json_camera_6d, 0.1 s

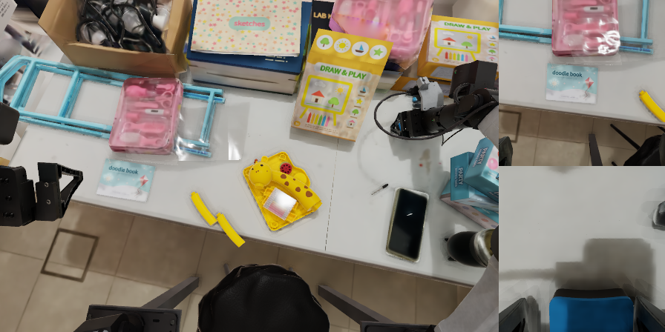R 430 -110 702, -7 -3 100, 99 -15 6, 70. L -293 13 356, 1 -21 98, 100 6 0, 98. Camera 659, 1 -28 -96
{"right": {"position": [0.430, -0.110, 0.702], "rotation": [-0.149, -0.988, -0.036, 0.986, -0.152, 0.064], "gripper": 0.070}, "left": {"position": [-0.293, 0.013, 0.356], "rotation": [0.058, -0.975, -0.214, 0.998, 0.058, 0.005], "gripper": 0.098}}

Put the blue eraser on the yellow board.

{"right": {"position": [0.432, -0.109, 0.703], "rotation": [-0.147, -0.989, -0.033, 0.987, -0.149, 0.061], "gripper": 0.069}, "left": {"position": [-0.292, 0.013, 0.356], "rotation": [0.058, -0.975, -0.214, 0.998, 0.058, 0.005], "gripper": 0.098}}
